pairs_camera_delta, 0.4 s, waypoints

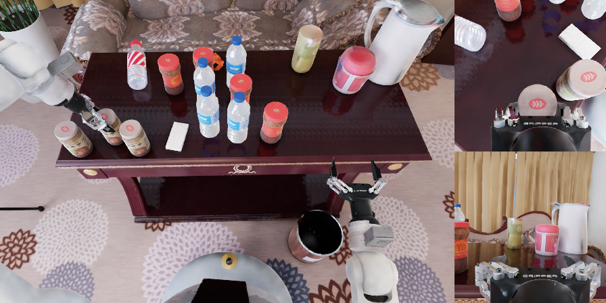R 346 19 774, 5 -88 48, 100 2 -6, 103. L -356 -83 837, 25 31 92, 59 70 -40, 63. Camera 764, 0 -50 -87

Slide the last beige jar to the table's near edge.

L: position x=+0 y=+20 z=-11 rotation rx=+0.2 ry=+0.2 rz=-0.6 grip=-7
